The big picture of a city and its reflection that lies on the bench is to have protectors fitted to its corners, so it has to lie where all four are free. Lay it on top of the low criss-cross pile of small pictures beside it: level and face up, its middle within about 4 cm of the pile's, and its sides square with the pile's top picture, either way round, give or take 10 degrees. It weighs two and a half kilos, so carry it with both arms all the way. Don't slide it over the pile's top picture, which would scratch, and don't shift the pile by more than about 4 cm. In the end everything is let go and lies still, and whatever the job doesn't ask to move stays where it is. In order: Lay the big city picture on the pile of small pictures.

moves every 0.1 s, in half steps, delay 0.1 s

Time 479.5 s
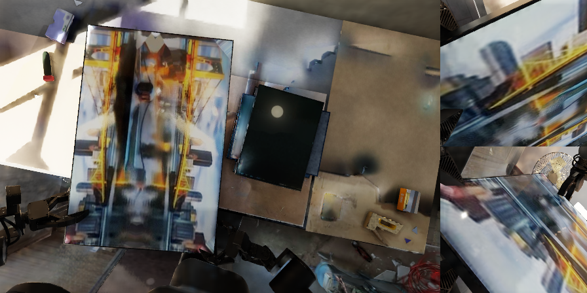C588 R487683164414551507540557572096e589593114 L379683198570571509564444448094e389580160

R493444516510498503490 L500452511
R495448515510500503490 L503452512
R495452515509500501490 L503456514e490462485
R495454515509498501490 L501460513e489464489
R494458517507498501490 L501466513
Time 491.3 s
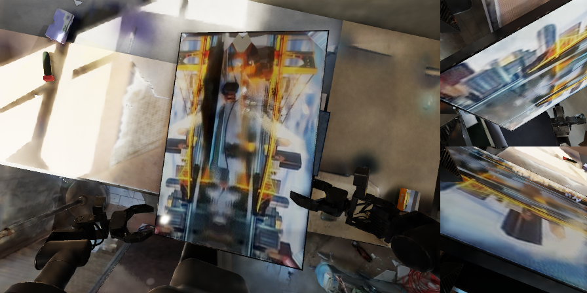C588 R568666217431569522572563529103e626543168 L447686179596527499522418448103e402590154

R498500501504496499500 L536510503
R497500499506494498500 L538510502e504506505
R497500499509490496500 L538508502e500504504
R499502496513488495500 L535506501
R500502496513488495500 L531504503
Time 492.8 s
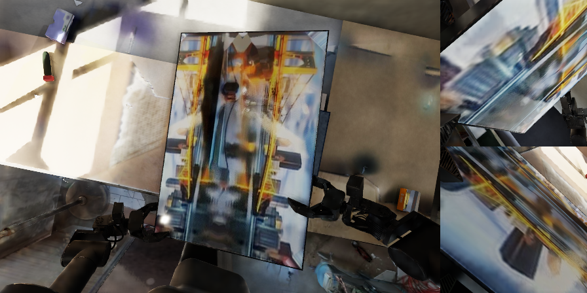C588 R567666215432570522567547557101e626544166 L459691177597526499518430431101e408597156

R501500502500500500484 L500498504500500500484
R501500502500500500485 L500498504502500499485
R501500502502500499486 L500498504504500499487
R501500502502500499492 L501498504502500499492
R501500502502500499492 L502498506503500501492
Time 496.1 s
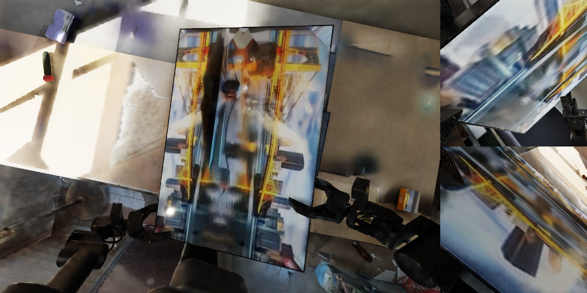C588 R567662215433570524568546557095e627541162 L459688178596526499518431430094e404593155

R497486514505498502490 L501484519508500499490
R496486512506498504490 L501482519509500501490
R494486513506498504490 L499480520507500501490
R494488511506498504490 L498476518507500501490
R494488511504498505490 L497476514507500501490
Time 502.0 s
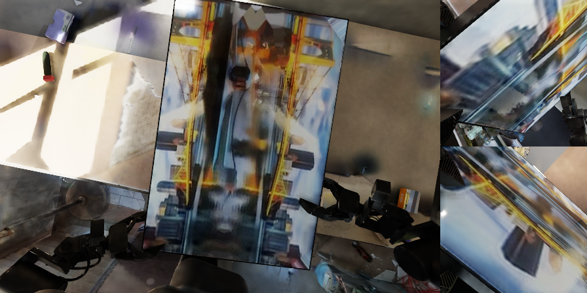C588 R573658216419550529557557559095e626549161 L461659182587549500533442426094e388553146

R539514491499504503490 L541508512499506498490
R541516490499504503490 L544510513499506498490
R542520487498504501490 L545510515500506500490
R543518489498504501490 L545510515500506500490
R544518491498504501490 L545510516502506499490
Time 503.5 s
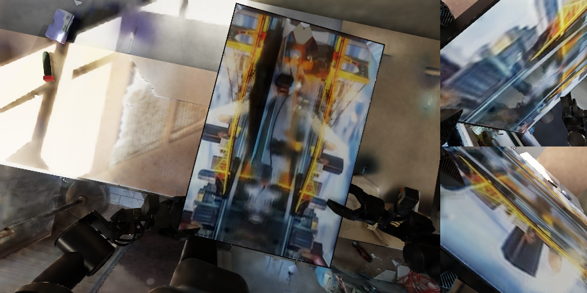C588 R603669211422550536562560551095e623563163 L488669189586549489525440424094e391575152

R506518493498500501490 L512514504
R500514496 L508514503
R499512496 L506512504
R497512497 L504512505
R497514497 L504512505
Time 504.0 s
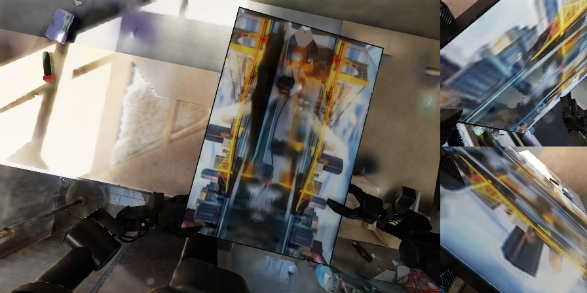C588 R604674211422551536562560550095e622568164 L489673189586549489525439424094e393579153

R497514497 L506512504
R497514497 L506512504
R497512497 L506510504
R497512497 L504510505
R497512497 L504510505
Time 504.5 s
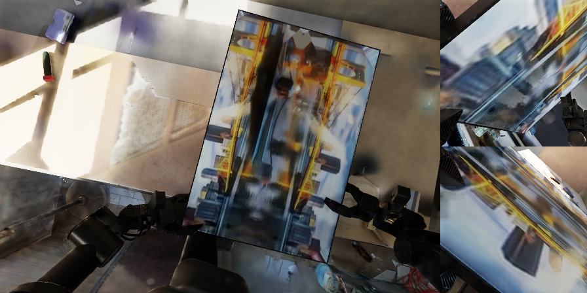C588 R605677211422551536562560550095e620572165 L489676189586550489525439424094e394581153

R497510497 L506508504
R497508497 L505506502
R496510495 L504506500
R495510493 L503506501
R494510491 L502506499
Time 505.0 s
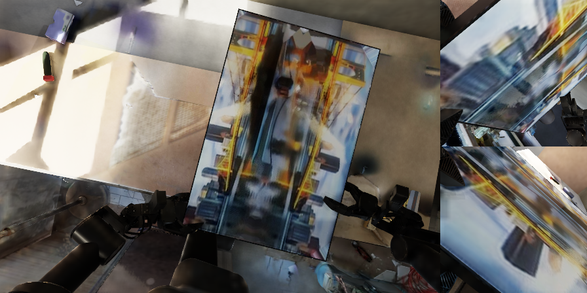C588 R605678212422550537562559551095e619575166 L490678190586549490525440424094e395582154

R494510491 L501504497
R494510490 L501504497
R494510490 L501504497
R494510490 L501504497
R494510490 L501504497
R494510490 L501504497
R494510490 L501504497
R494510490 L501504497
R494510490 L501504497
R494510490 L501504497
R494510490 L501504497
R494510490 L501504497
R494510490 L501504497
R494508491494502502514 L501504497496502500514
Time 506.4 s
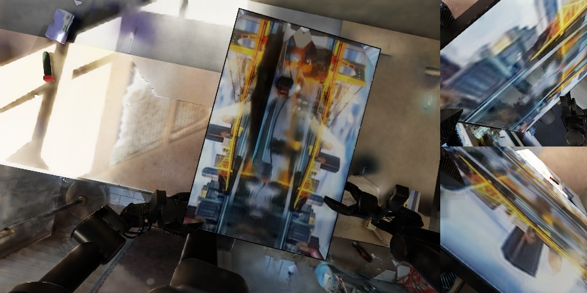C588 R605678212422550537562559552095e619575166 L490678190587549490525440424094e395583154

R494508491493504503509 L502504499494500500510
R494508491489506504507 L499506498490496502508
R501504491483508507500 L493508488483494505500
R504500494481512507500 L490510487479492506500
R505498496480514510500 L488510487477492507500
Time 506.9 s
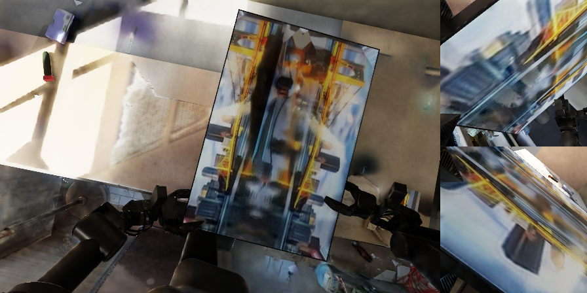C588 R604678212422550536562564546103e619574167 L491676193587547491527436428103e396584154

R506500493480514510500 L488512486474492506500
R504500494480512510500 L488512487476492505500
R504500494480512510500 L489512489476492505500
R505500496480512510500 L491510488478492504500
R506502493483510507500 L487510490481494506500
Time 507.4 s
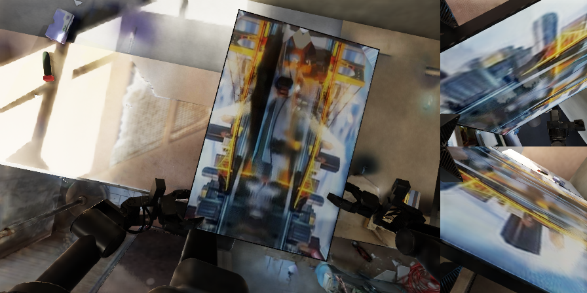C588 R606677214422550537561573530103e620571168 L491676195587547490533426441103e396584154

R510502492484508502500 L482512488483496507500
R519502488487508499500 L472510490488498507500
R526502485490506496500 L465508488491500506500
R534504478490504491500 L455508485492500507500
R538504476489502489500 L451508485493500509500
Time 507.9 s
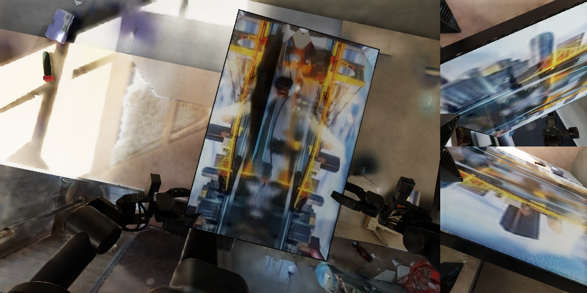C588 R610677214425555535564574522103e621568169 L487675197587549491538424447103e396583154

R542504477488504487500 L447508487493502509500
R542504477488504487500 L445508487493502509500
R542498477488504487500 L444504488493502509500e489478494
R542496477488504487500 L445498485491502510500e490476491
R541486479489504489500 L450492488493500509500
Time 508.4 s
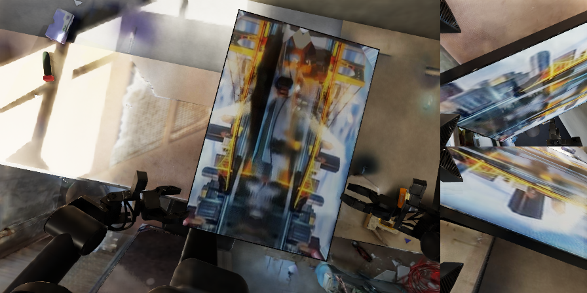C588 R621677211433567531574565517103e623562168 L476673200584554491541426446103e392578154

R537482479490504491500 L454486486492500507500
R529478482493504492500 L458486482492502507500
R523478482493504494500 L465486482492502507500
R512478487496504500500 L475486480491502504500
R504480488494504502500 L482488477491500504500
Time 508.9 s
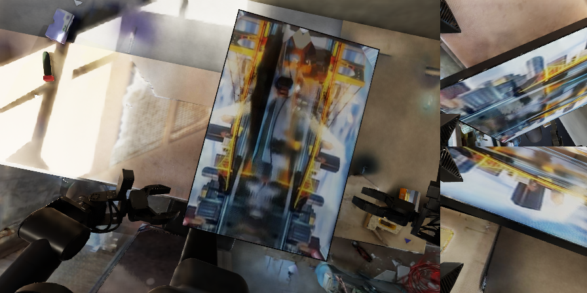C588 R629672209440575528580559515103e625554165 L469667202582556492544428446103e389572152

R499486486494504502500e504488477 L487496477493500503500
R497490488496504501500e504494477 L489500477493500503500
R497496493497506503500 L489506478493500503500
R496502491497504503500 L490510480493500503500
R495504487495504504500 L488512481491500504500
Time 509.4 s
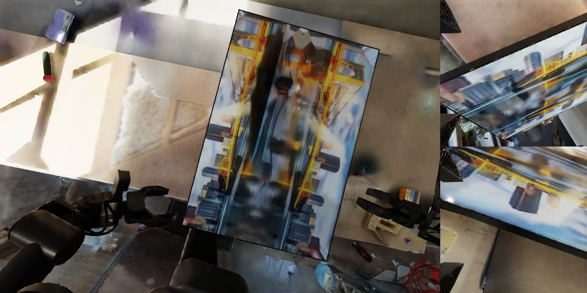C588 R630669209440575528580558515103e626551161 L468664202582557492544428446103e389570152

R496504484495504504500 L488512481491500504500
R496506484495504504500 L490512480493500503500
R497506486495504504500 L490512480493500503500
R496506484495504504500 L490512480493500503500
R495504487495504504500 L490512480493500503500
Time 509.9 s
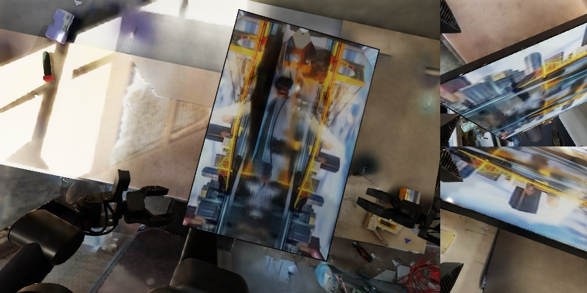C588 R630669209440575529580558514103e626552161 L468664202582557492544428446103e389570152

R495504487495504504500 L490512480493500503500
R494506485495504504500 L490512480493500503500
R495506487494504502500 L490512480493500503500
R497506486494502502500 L493508483494500502500
R494504485 L496504489
R496504484495504504500 L497502493
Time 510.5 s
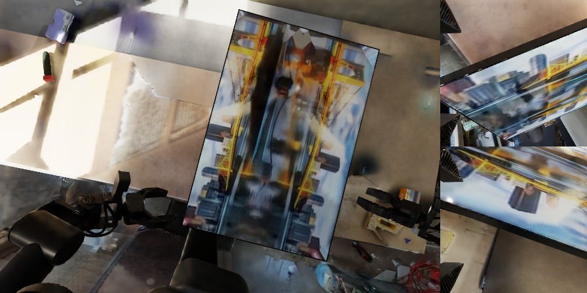C588 R630669209440575528580558514103e626551161 L467665200581557490545427448103e389569151

R496506484495504504500 L498502494
R496506484495504504500 L499502496
R496506484495504504500 L499502496
R495504487497504503500
R495504487
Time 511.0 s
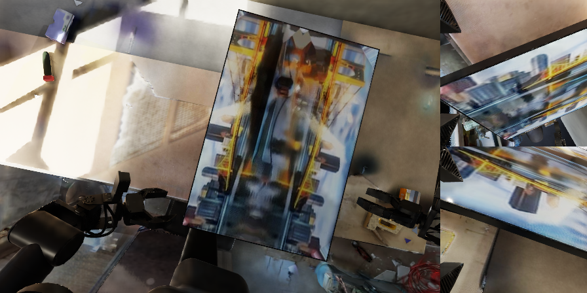C588 R630669209440575529580558515103e626552161 L467665200581557490545427448103e389569151

R494506485494504502500
R496506484494504502500
R496504484495502504500
R496504484495502504500
R496506484495504504500
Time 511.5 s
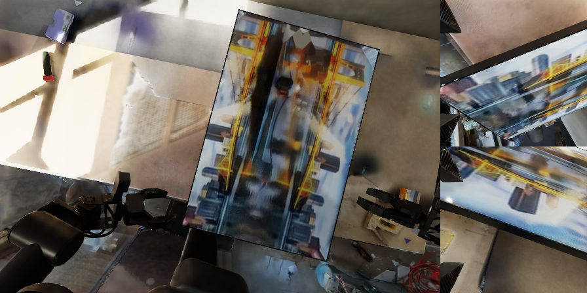C588 R630669209440575529580558515103e626551161 L467665200581557490545427448103e389569151

R496506484495504504500
R496506484494504502500
R494506485494504502500
R494504485495504504500
R496506484495504504500
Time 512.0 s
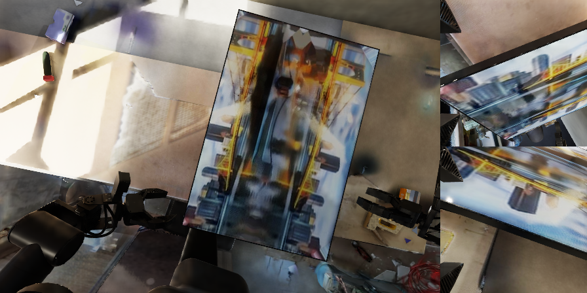C588 R630669209440575529580558515103e626551161 L467665200581557490545427448103e389569151

R496506484495504504500
R496506484495504504500
R496506484495502504500
R494506485494502502500
R495506487494504502500
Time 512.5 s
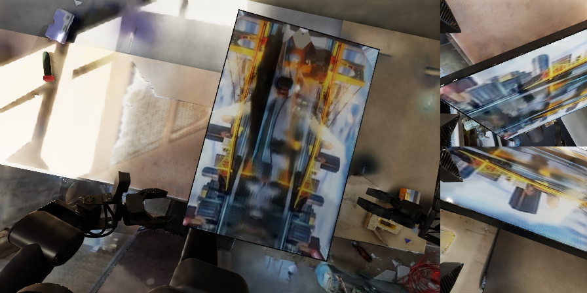C588 R630669209440575528580558515103e626552161 L467665200581557490545427448103e389569151

R495504487495504504500
R496504484495504504500
R496506484495504504500
R496506484495504504500
R496506484495504504500
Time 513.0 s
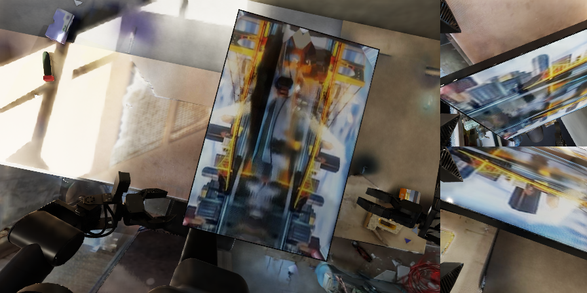C588 R630669209440575528580559514103e626552161 L467665199581557490545427448103e389569151

R495504487497504503500
R495506487
R494506485494504502500
R496506484494504502500
R496504484495502504500
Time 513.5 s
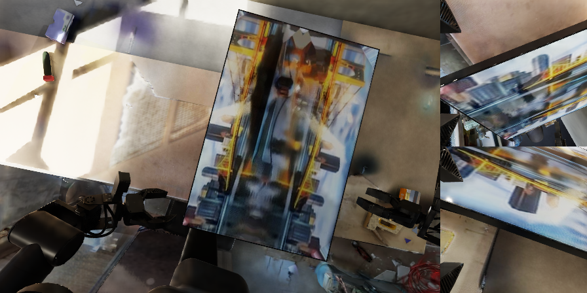C588 R630669209440575529580558514103e626552161 L467665199581557490545427448103e389569151

R496504484495504504500
R496506484494504502500
R494506485495504504500
R496506484495504504500
R496506484495504504500
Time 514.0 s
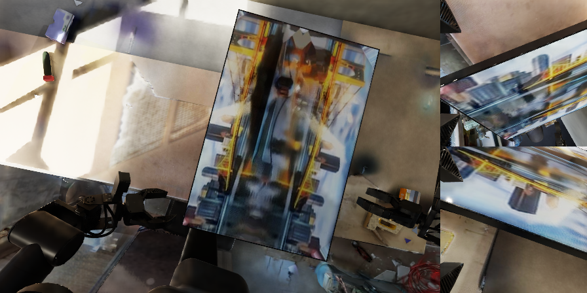C588 R630669209440575529580558515103e626551161 L467665199581557490545427449103e389569151

R495506487494502502500
R495506487494502502500
R495504487495504504500
R496504484495504504500
R496506484495504504500
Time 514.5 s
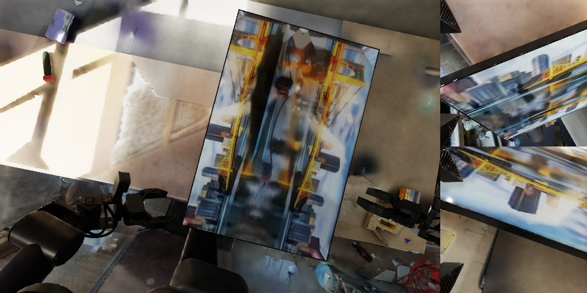C588 R630669209440575529580558515103e626551161 L467665199581557490545427449103e389569151

R496506484495504504500
R494506485495504504500
R495506487494504502500
R495506487494504502500
R494504485495502504500
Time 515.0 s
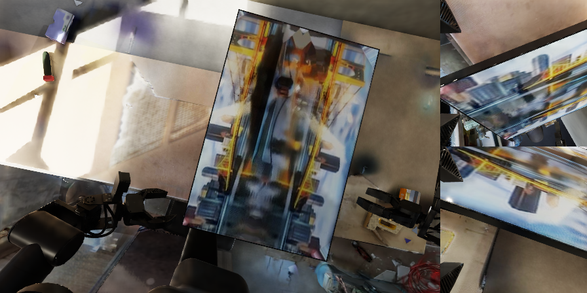C588 R630669209440575529580558514103e626552161 L467665199581557490545427449103e389569151

R495504483495502504500
R495506483495504504500
R496506484494504502500
R496506484494504502500
R496506484495504504500
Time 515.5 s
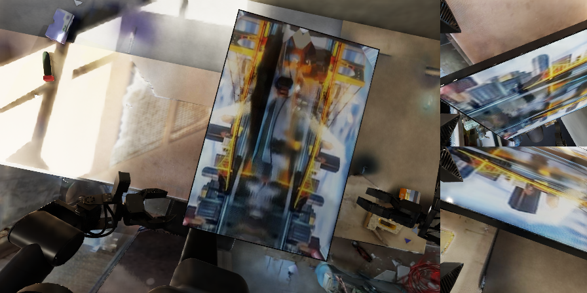C588 R630669209440575528580558515103e626551161 L467665199581557490545427449103e389569151

R495506483495504504500
R495506483495504504500
R496506484495504504500
R496506484495504504500
R496506484
R495504487
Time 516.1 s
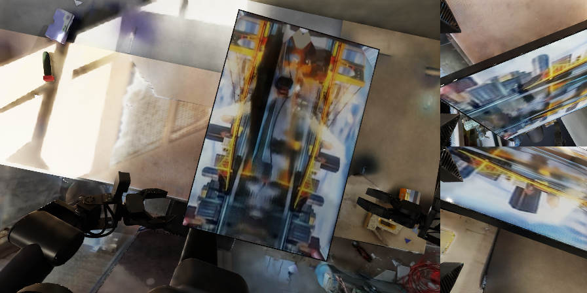C588 R630669209440575529580559514103e626552161 L467665199581557490545427449103e389569151

R495504487
R496504489
R496504489
R496504489
R498504490
R498504490
R499504492
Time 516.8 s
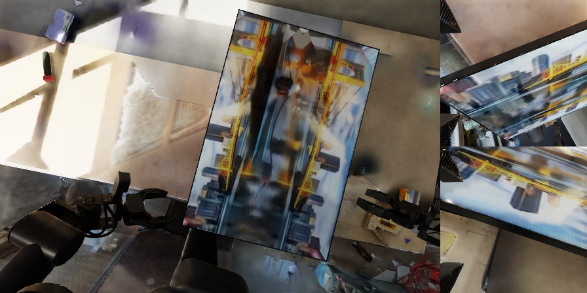C588 R630669208440574529579560513103e626552161 L467665199581557490545427449103e389569151

R497504493
R498502494
R498502494
R498502494
R498502494
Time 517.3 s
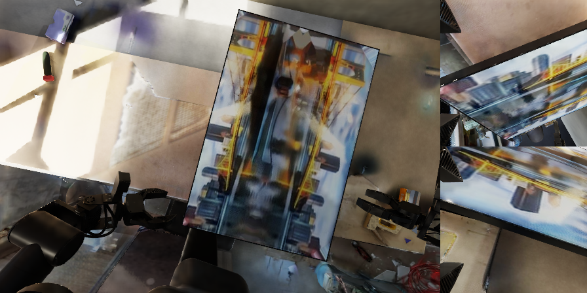C588 R630669208440574528579560513103e626552161 L467665199581557490545427449103e389569151

R498502494
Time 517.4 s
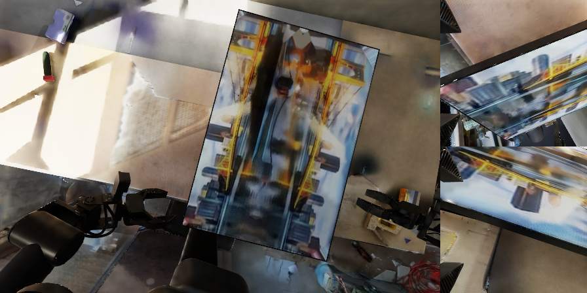C588 R630669208440574528579560512103e626552161 L467665199581557490545427449103e389569151

done
